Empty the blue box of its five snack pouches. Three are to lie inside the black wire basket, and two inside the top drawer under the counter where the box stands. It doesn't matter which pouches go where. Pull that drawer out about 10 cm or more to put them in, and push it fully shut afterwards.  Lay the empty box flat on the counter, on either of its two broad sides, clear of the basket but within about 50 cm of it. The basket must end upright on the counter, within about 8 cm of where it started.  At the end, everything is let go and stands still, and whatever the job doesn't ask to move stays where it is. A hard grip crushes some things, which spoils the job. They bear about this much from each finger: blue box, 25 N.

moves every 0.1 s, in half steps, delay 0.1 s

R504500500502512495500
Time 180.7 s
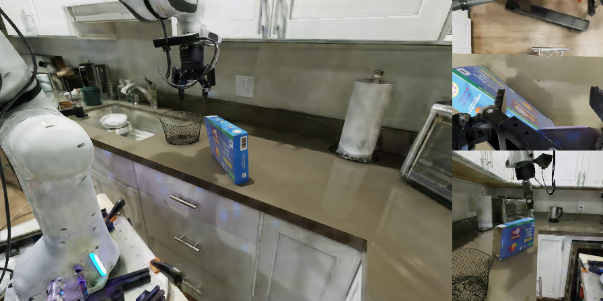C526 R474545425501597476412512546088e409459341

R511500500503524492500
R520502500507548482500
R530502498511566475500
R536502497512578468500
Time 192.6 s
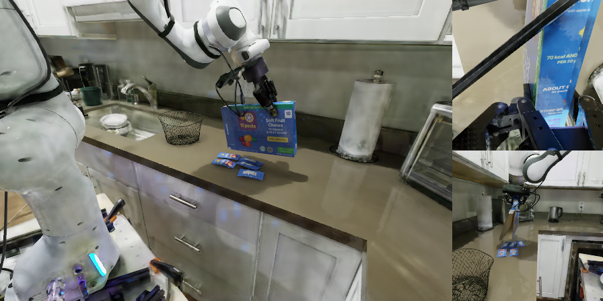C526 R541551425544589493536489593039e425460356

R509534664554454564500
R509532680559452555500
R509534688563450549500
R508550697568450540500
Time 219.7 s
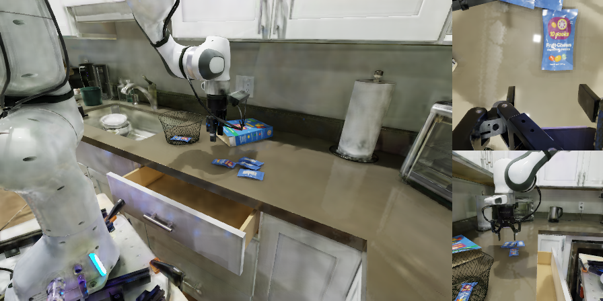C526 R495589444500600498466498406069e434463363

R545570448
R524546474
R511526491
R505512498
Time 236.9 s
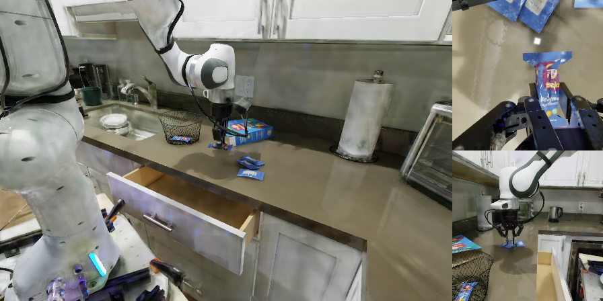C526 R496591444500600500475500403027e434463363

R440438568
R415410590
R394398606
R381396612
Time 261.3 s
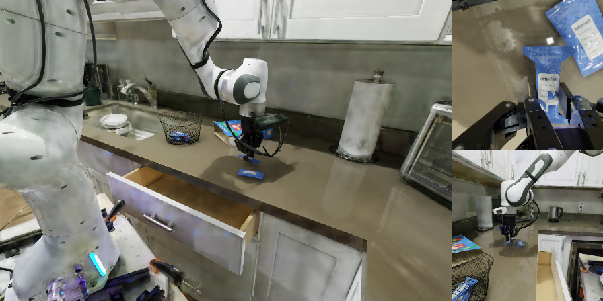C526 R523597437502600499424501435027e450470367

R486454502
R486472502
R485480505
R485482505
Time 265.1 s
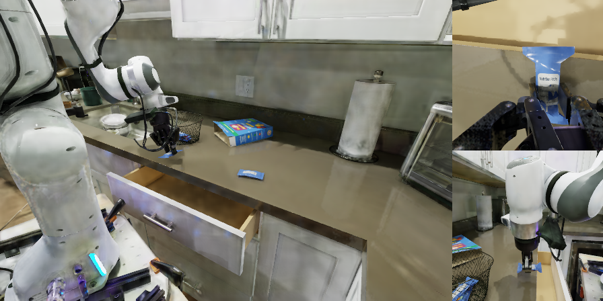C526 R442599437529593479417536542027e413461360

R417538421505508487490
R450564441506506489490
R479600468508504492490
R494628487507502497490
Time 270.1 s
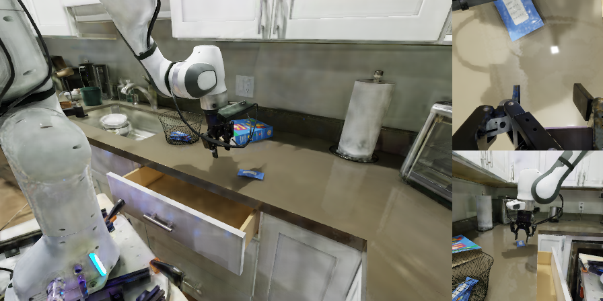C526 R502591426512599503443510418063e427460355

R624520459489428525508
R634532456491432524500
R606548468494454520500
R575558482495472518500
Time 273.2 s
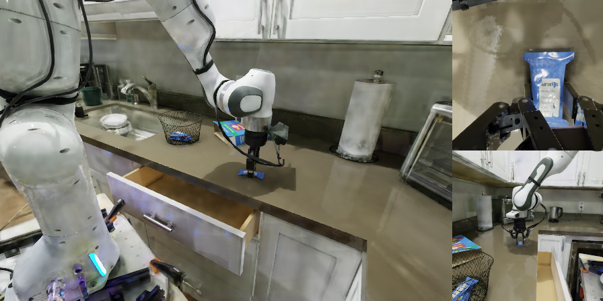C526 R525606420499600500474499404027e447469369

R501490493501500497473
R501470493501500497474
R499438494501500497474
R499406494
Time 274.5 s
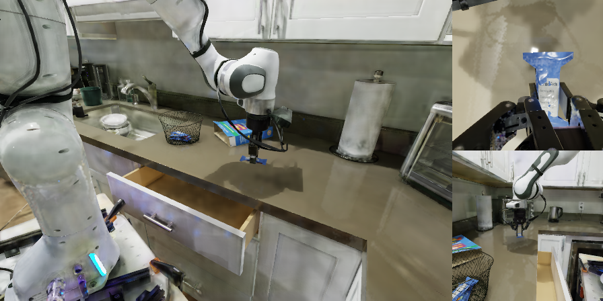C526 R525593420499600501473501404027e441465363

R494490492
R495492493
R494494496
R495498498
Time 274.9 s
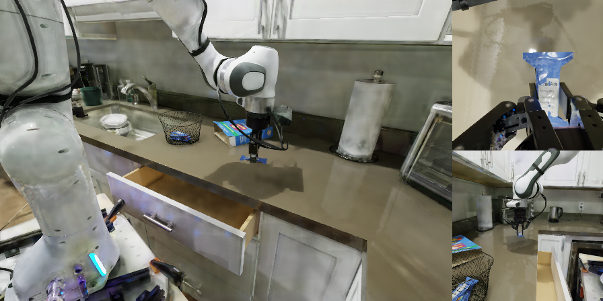C526 R525591419500600500475500403027e440465363

hold
hold
hold
hold
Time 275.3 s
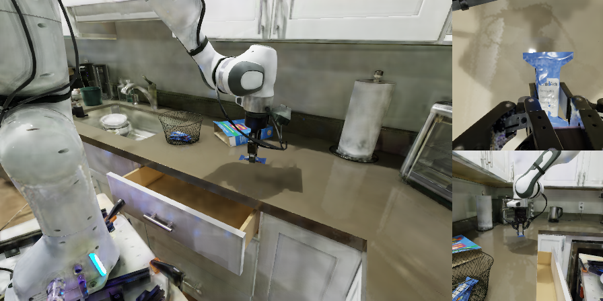C526 R524591419500600500474500404027e440464362

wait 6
R483502505501512497490
R461504511501524493490
R423506519505546487490
R391504526507562482490
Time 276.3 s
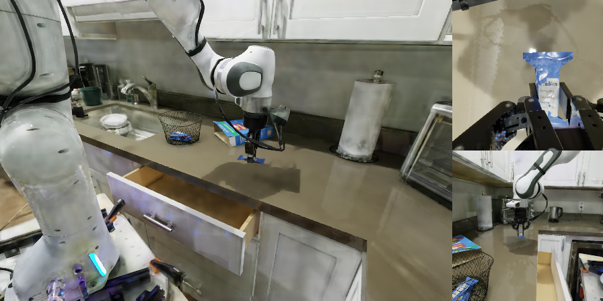C526 R521592420501600500463500407027e437464361

R364502529510574478490
R350498527512580477490
R347496524514582476490
R349496520514584476490
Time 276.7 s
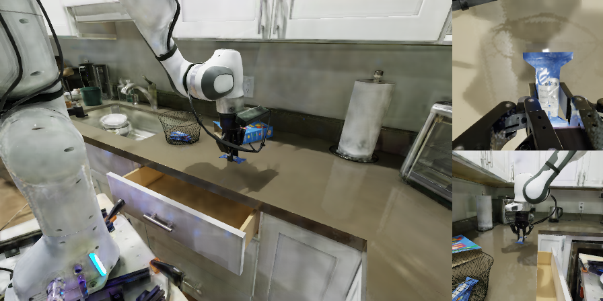C526 R502594425511599499431507428027e428461357

R354496521514584476490
R357496522514586476490
R358496525515586474490
R359496527515588474490
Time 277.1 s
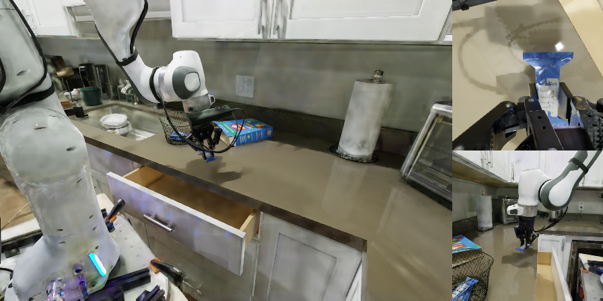C526 R477595430523597496408521468027e416459353

R358496525513588475490
R357496524512590477490
R357494522509590476490
R359494523509588476490
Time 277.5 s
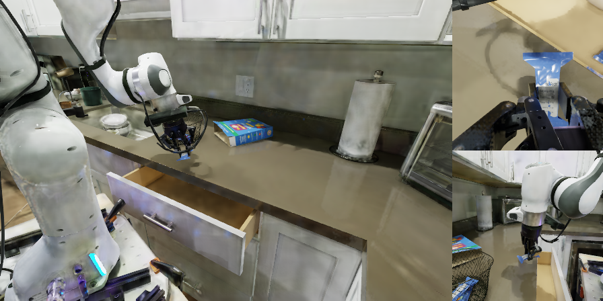C526 R458596433530595490405531507027e409460352

R356496511508580479490
R352500502508570483490
R365516481505548491490
R378530462502530499490
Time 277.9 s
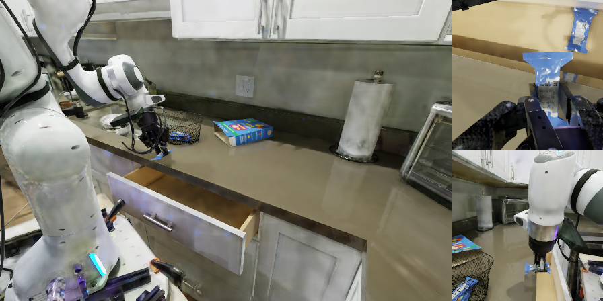C526 R438597432537591482418541541027e405460353

R414562464500516504490
R442592467498510505490
R464624483499506507490
R473648499500502509490
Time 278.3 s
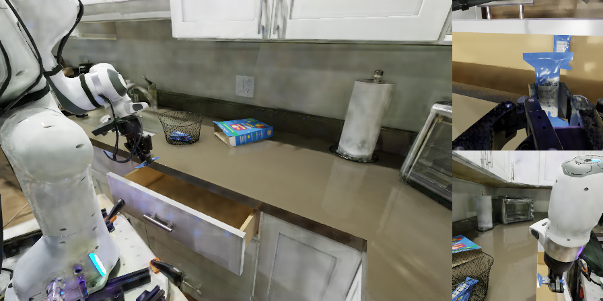C526 R429605426540590481423544545027e408461358

R475662507500504515490
R468670512497506519490
R468666516497506519490
R469662520496506517490e624610666
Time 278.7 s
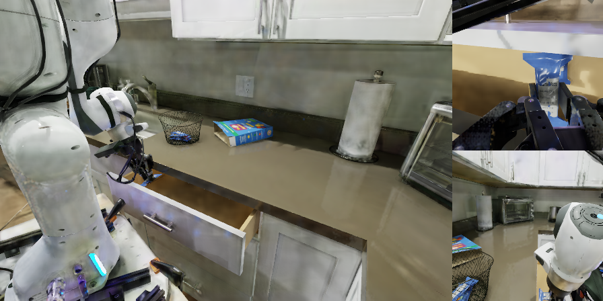C526 R430625425540590482422544545027e425467376

R471640517498506514522
R472618517496504511522
R476578515499502507522
R480548515500500504514
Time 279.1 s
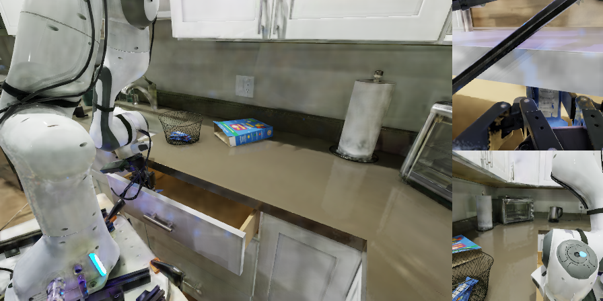C526 R427642426535591480421540546046e437478392

R486528513500500504505
R490516511
R493512510
R492512508
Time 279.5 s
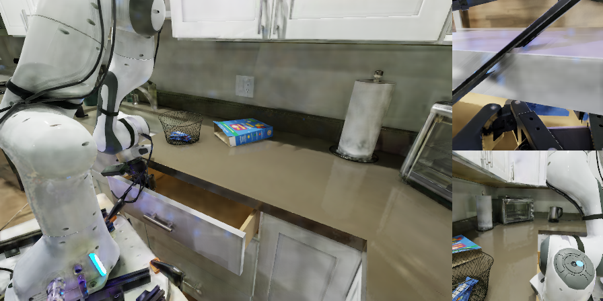C526 R427643427535592480421540547049e438480394

R492512506
R492512501
R494508501
R497504499
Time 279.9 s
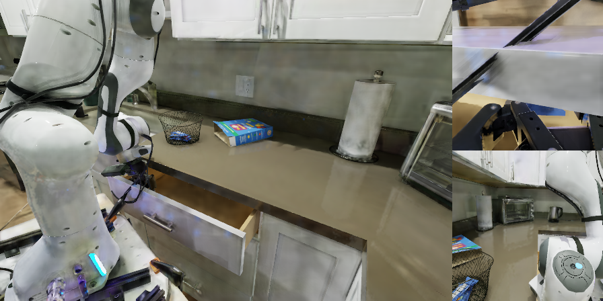C526 R426644427534592480421539546049e438481395

hold
hold
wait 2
R502468499
R502440499
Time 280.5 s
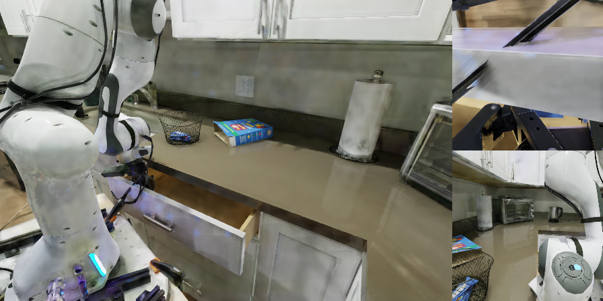C526 R426645427533592480421539546049e438480395

R502400499
R507366495
R510340489501496493500
R514326483500496491500
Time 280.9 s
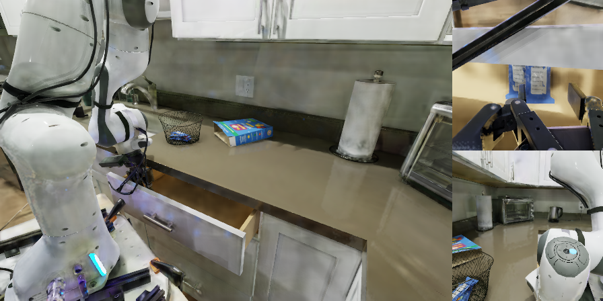C526 R422633431528594479419535548049e432473386

R504336470500496485500
R497352460500496480500
R465390430500496471491
R434422409502496464491
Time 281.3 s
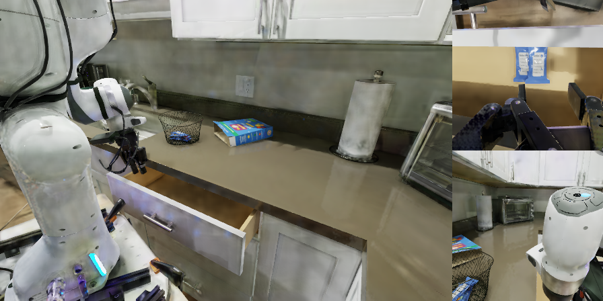C526 R416613431529594481420535548046e416463368

R417464397503496462487
R415494397505500461494
R447542419509504466495
R473582444509506472500
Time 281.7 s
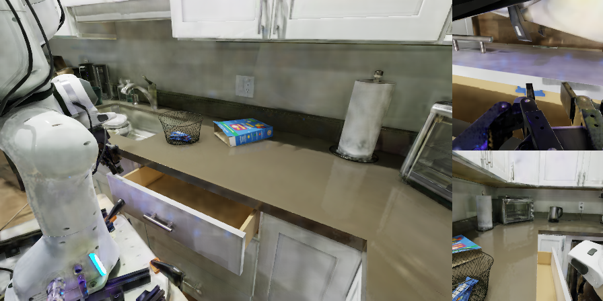C526 R401610419545588486424546547033e406462361

R497604469510506483500
R499622483504510494500
R500604496498512501500
R502576510497512499500
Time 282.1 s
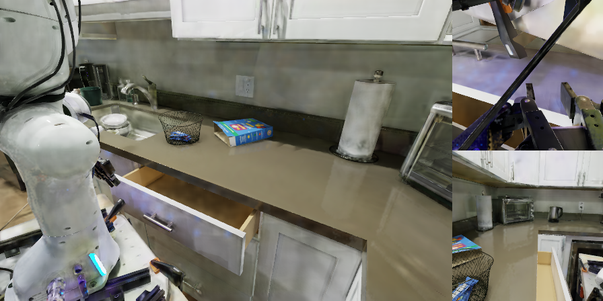C526 R401623416551586492428548550033e415466377

R508544527500508496500
R515520539505504491500
R522504545509500490500
R527498547510500487500
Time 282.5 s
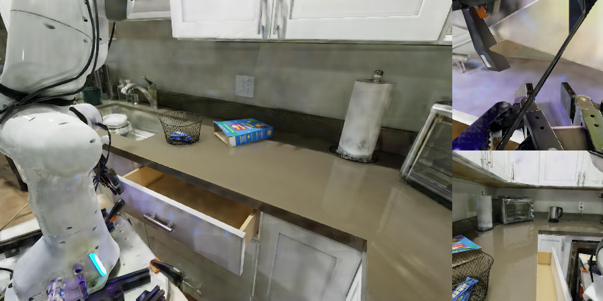C526 R402630419550586489429547552033e423473390

R542494565519500483500
R555492590527500477500e489510516
R568490610534500474500
R574486623538500472500
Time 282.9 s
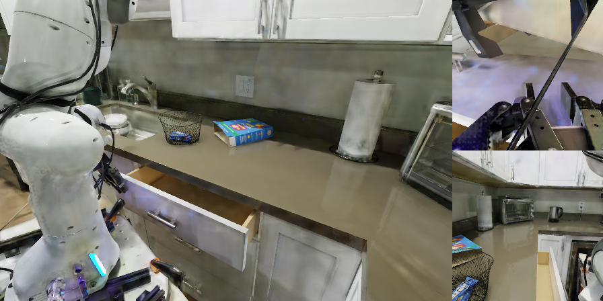C526 R406631425554584496431546556033e423475392

R574484623538502472500
R572484619538502472500
R560484600530502478500
R547486582522500481500
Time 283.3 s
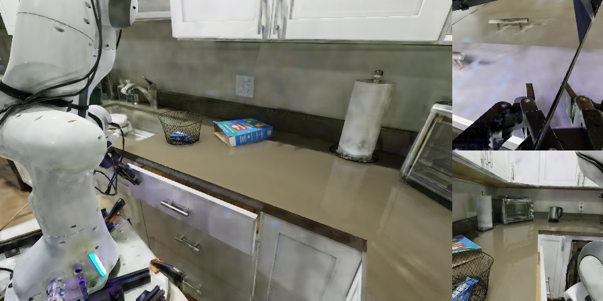C526 R415630441562578509436543563033e423477395

R537488564514500487500
R531490554509500490500
R523492538508500492500
R517492529506500493500
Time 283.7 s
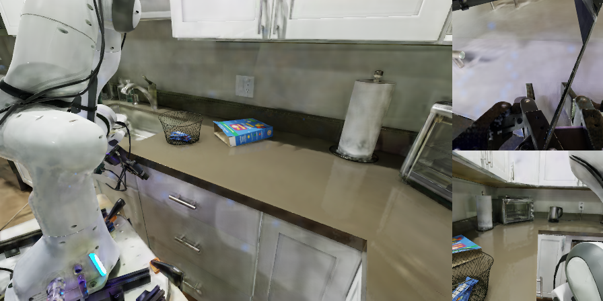C526 R418630446563577511437542565033e423478396

R514492522506498493500
R514490522505500491500
R514490522505500491500
R514490522506500493500
R514490522506500493500
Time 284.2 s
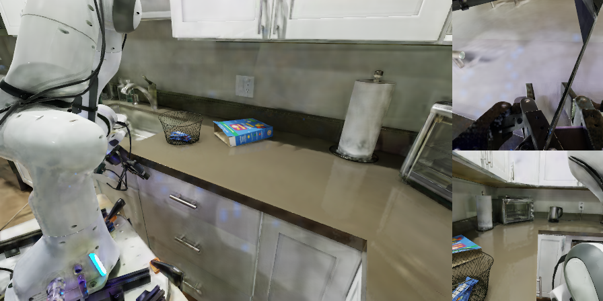C526 R418630446564576511437543565033e423479397

R514490522505500496500
R514490522505500496500
R514490522505500496500
R514490522505500496500
R514490522505500496500
R514490522505500496500
R502488504505500496500
R491484484505500496500
R477472458505500496506
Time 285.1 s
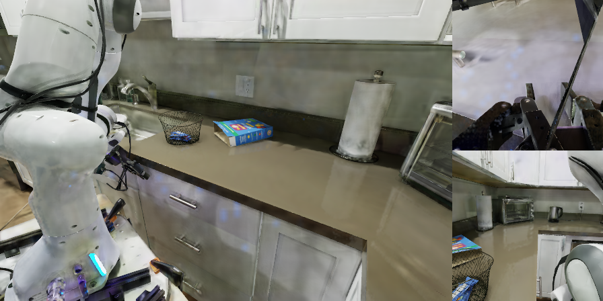C526 R418630446564576512438543565033e423478397

R462462434505498496506
R460434419503500497539
R468408412500500496534
R485400426502502495540
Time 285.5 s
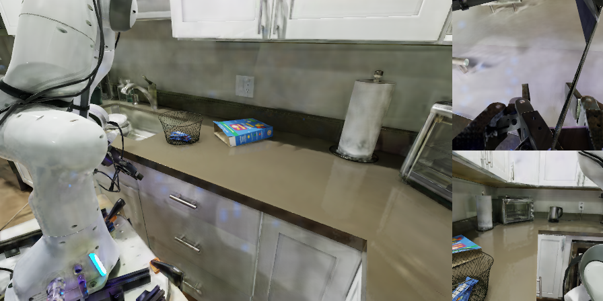C526 R411627440564576512437542566051e420475393

R498406440502500495537
R510434454500498496528
R516462462497498499519
R516482467496500500510
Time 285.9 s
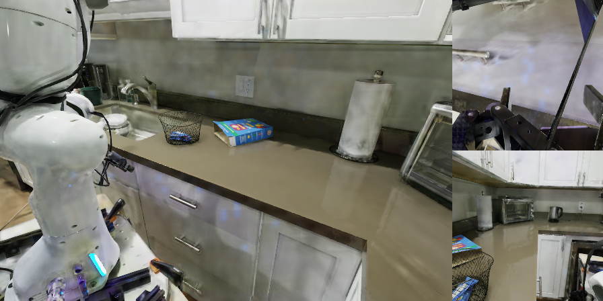C526 R409616437566573515439542567087e414468382

R512494468495500502500
R509498470495500502500
R508498473495500502500
R506494478
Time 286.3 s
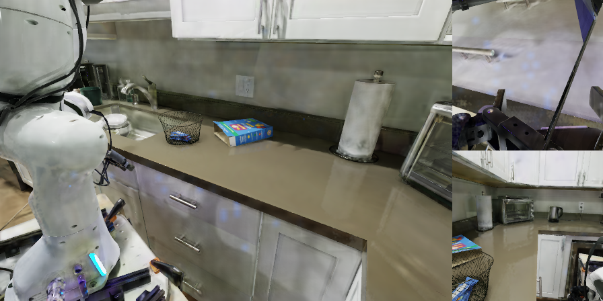C526 R410616434566574514439543566088e413467379

R505492487
R502492495
R500496500
hold
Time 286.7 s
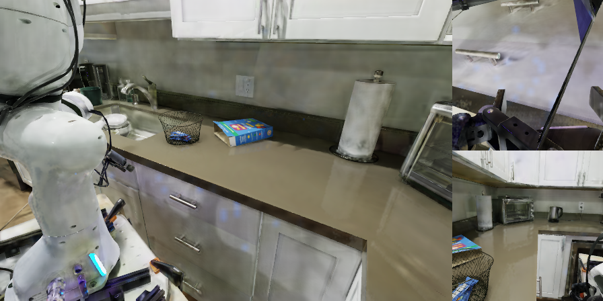C526 R411614433566574514438543566088e413466377

hold
R498504501
R498504501
R498504501
R498504501
R498504501
R498504501
R498504501
R498504501
R498504501
R498504501
R498504501
hold
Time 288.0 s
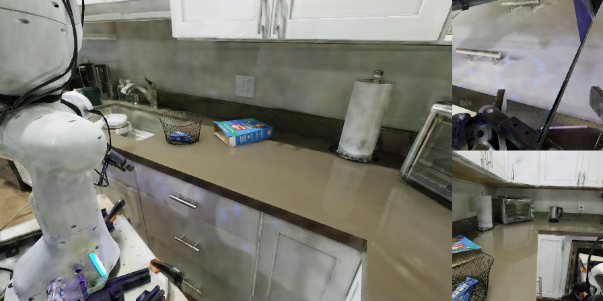C526 R411615432566574514438543565088e413466377

hold
R500500504
hold
hold
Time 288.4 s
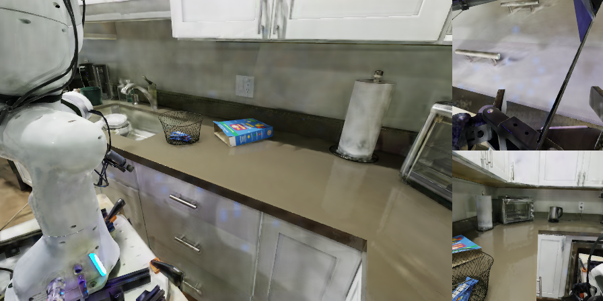C526 R410615433566574513438543566088e413466377

hold
hold
hold
hold
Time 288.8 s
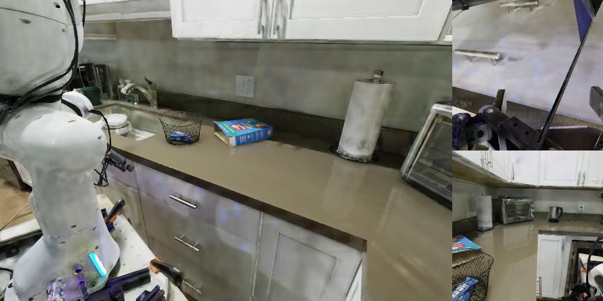C526 R410615433566574513438543566088e413466377

done
